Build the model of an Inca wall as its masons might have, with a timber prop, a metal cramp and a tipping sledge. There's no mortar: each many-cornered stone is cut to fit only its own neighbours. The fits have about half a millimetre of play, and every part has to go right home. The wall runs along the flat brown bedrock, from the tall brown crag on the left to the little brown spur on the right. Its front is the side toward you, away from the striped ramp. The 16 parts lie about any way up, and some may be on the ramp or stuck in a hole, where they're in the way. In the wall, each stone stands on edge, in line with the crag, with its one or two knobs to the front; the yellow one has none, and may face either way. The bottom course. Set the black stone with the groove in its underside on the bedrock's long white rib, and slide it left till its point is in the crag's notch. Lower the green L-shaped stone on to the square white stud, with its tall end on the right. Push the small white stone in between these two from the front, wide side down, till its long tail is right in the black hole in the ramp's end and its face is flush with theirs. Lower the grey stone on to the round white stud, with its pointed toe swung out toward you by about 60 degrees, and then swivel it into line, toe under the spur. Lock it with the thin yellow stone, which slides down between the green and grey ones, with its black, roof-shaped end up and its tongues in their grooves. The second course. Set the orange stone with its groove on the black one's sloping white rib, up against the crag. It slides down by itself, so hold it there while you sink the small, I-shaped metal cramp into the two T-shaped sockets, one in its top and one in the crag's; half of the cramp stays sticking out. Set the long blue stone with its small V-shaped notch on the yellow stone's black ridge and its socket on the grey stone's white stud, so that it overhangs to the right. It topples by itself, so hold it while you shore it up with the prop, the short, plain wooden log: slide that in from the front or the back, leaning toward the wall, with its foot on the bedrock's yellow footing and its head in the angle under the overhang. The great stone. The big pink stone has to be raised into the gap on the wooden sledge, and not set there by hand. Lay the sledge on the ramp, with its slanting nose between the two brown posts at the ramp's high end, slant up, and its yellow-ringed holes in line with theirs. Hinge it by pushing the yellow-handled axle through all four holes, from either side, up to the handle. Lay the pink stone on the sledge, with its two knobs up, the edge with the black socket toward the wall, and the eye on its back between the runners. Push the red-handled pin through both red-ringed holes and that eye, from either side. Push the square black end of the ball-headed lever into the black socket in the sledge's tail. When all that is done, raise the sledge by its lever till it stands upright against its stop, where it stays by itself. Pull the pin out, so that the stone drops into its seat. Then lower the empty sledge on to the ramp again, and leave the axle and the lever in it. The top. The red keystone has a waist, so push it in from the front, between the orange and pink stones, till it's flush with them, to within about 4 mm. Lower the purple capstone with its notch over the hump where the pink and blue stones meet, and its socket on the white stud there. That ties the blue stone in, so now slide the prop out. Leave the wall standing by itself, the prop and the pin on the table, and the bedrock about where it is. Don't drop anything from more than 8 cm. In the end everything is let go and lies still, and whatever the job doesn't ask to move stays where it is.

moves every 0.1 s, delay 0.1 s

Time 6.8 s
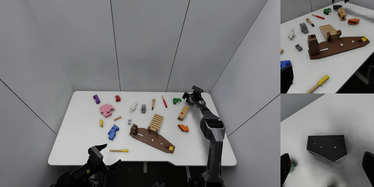C550 R608726420526583550584507446095 L470689311564544563570501429100

hold
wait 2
R502510505
R503519509
R502518508
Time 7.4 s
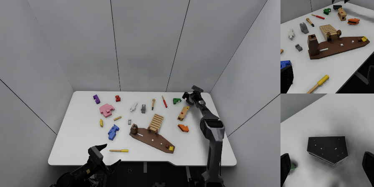C550 R608727421526583550584507446095 L470689311564544563570501429100

R503517508
R505514509
R506512510
R505508507
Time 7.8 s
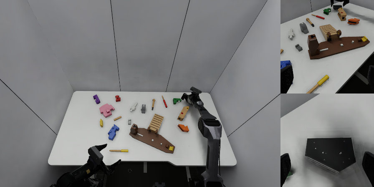C550 R609734424526583550584507446095 L470689311564544563570501429100

R505507505
R504506505
R504506505
R504507505
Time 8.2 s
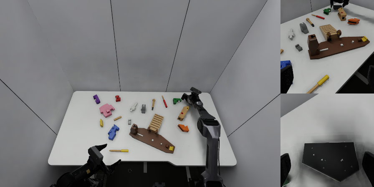C550 R610736425526583550583507445095 L470689311564544563570501429100

R504507505
R504507505
R503505503
R502502501
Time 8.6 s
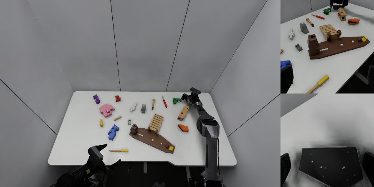C550 R611739427526583550584507446095 L470689311564544563570501429100

hold
hold
hold
hold
hold
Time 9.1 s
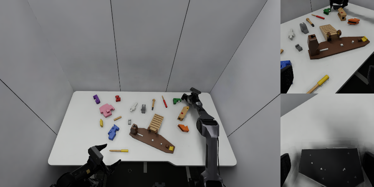C550 R611739427526583550584507446095 L470689311564544563570501429100

hold
hold
hold
hold
R500500500499500500460
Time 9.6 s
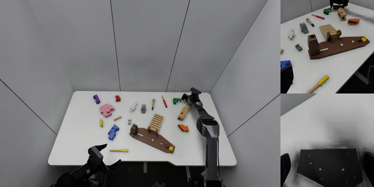C550 R611739427526583550584507446095 L470689311564544563570501429100

R500500500499500500460
R501501499499500500460
R500502498499500500460
R500502499499500500460
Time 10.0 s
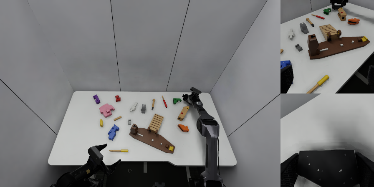C550 R611739428525583550584507446068 L470689311564544563570501429100

R500502499499500500460
R501496499
R501489498
R501484499
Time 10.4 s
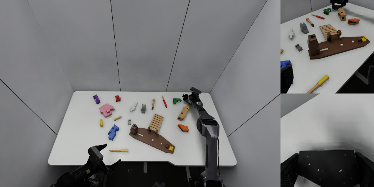C550 R611739427525583549584507446068 L470689311564544563570501429100

R501478500
R500478502
R500480504503500500490
R500483505504500500490
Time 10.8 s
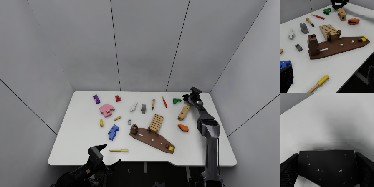C550 R611737426525585547584505445068 L470689311564544563570501429100

R500486504503500500490
R500487504503500500490
R500487504503500500490
R500488504503500500490
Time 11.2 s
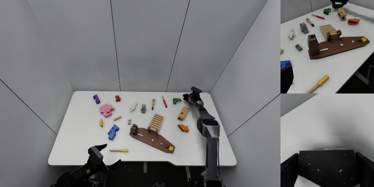C550 R611736426525585547584506445068 L470689311564544563570501429100

R500491503
R500496502
hold
hold
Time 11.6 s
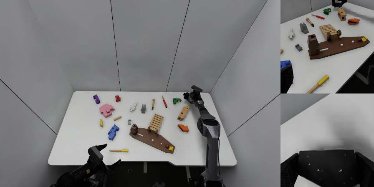C550 R611733427525584549584507445068 L470689311564544563570501429100

hold
R492496505502493496490 L491504508504494499460
R484491509504486492490 L483507517508488499460
R477488511505480489490 L476504524512483498464
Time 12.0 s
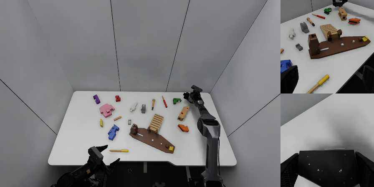C550 R611733428525583550585506448068 L469691312562544565572501431076

R471487511506478487490 L473498527515482498483
R467487510506477487490 L475488528517482498494
R467488509505477487490 L476481528519483498500
R469489507505478487490 L483470528519487498500
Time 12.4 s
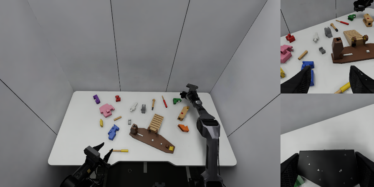C550 R604728432522576561595498468068 L460692321547533582584510447050

R471489505505480488490 L489463528518490499500
R476492503504484490490 L494466523515494500500
R476493502504485491490 L502464523513498500500
R475493501504485491490 L510461525512501500500
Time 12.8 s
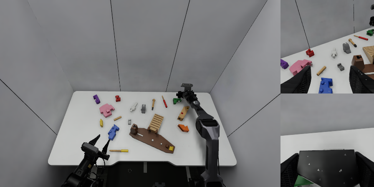C550 R597724434518571569598489485068 L457685329538520590590516459049

R474493501504484491490 L514459526511503500500
R472492501504484491490 L520464528509507500500
R472492500504484490490 L525470528507510500500
R472493500504484491490 L527475527505512500500
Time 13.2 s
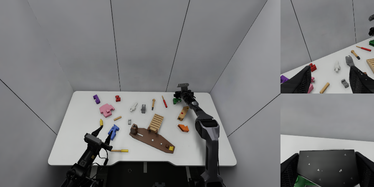C550 R590721435513566574598481500068 L461675337539513591589521459049

R469492498505483490490 L532484525501516499500
R465491497506481489490 L537494523497520498500
R472494497504485492490 L530498515496517498500
R469492496505483491490 L527503512494516497500
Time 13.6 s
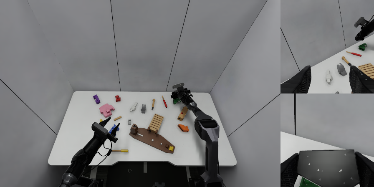C550 R583718435506561579594471515068 L470672347551513585582522447049

R466491494506482490490 L527508512492516497500
R461492491506480489490 L526514511488518497500
R458492489506479488490 L524517508487518497500
R457488491509479491490 L521519504485517496500
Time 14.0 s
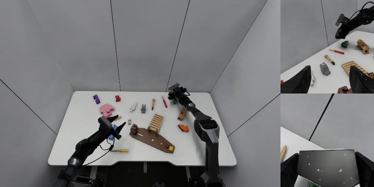C550 R574714435497556583586460530068 L479676351566520573572514432049

R457482494512480495490 L518521501485516496500
R466488493509484496490 L515521498484515496500
R474496491505488494490 L512521497484515497500
R473500485504487491490 L508513497489510498500
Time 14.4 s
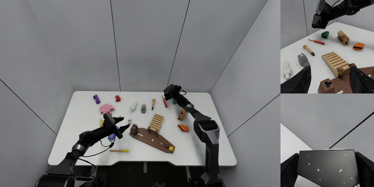C550 R561709433482548586574448544068 L486687352579531552556495418049

R469501482505485489490 L504504498495506499500
R461496479507481489490 L502497499
R456492478509479490490 L501495501
R455490475510479492490 L501496501
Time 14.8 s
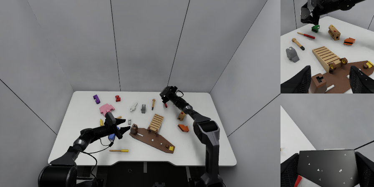C550 R552708429473546585559438552068 L487690351583534544551488415049

R455490473510478491490 L500496501
R468495480507485494490 L500497501
R470495479507485495490 L500498501
R468496476508483494490
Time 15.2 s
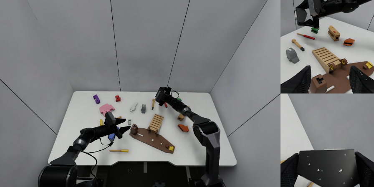C550 R540704423460540582542428555068 L487689351583534544550488414049

R473497480506486495490
R470496476507485495490
R467495472508483494490
R473497476507486495490
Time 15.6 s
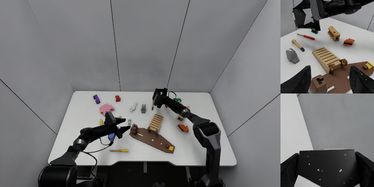C550 R532702417450536578529421555068 L487689351583533544550488414049

R471497473507485495490
R469497469508483496490
R474498473506486497490
R473497469507485497490
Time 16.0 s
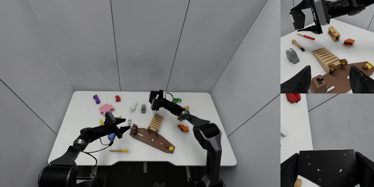C550 R525700411441533573516416551068 L487689351583533544550488414049

R472497466508483496490
R475498470507485497490
R474497467508484497490
R474497463508484497490
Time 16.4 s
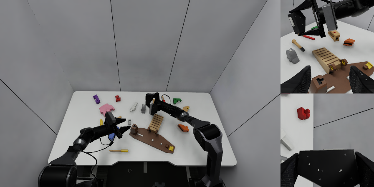C550 R516697402430529565503410544068 L487689351583533544550488414049

R477498466507486498490
R477498464507485498490
R477498461508484498490
R480499464507485498490
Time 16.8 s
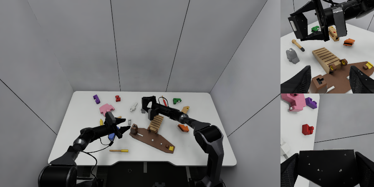C550 R510695394422526557495407537068 L487689351583533544550488414049

R480498461508484499490
R481498458508484499490
R483499461507485500490
R483499459507485500490
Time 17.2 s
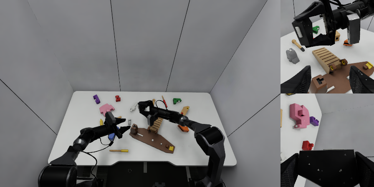C550 R503693381413523544487404524068 L487689351583533544550488414049

R485499459507485500490
R486499461507486500490
R490500471504490501490
R492501475503491501490
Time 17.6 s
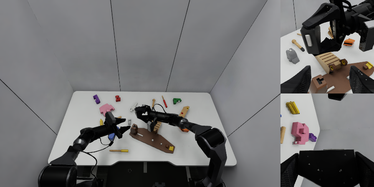C550 R499691371407519533484402513068 L487689351583533544550488414049

R493501477502492501490
R494502477502492500490
R494502479502493500490
R495503481501494500490
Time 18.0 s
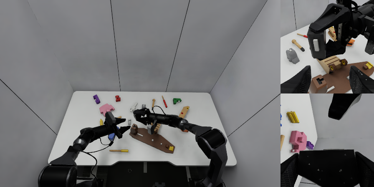C550 R497690365405518526484402507068 L487689351583533544550488414049

R496503483500495501490
R496503484500495501490
R496503484500495501490
R496503484500495500490
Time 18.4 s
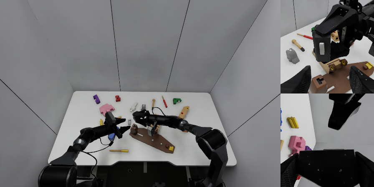C550 R496690362404516523484401504068 L487689351583533544550488414049

R497503487499497500490
R497503490
R498504492
R498504494
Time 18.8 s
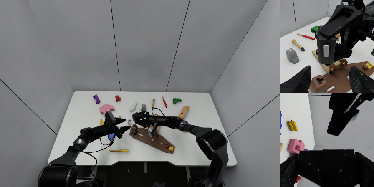C550 R495689360403516520484401502068 L487689351583533544550488414049

R498504494
R498504494
R499504495
R499502498
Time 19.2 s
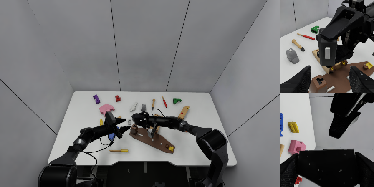C550 R495690358403517520483401503068 L487689351583533544550488414049

hold
hold
hold
hold
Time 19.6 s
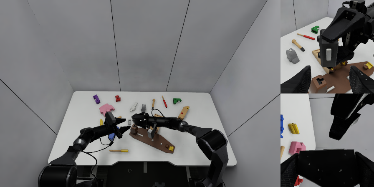C550 R495690358403517519484401503068 L487689351583533544550488414049

L508500505501498500500
L516501510501496500500
L513501511501496500500
L512503512501496501500
L511504511501497501500
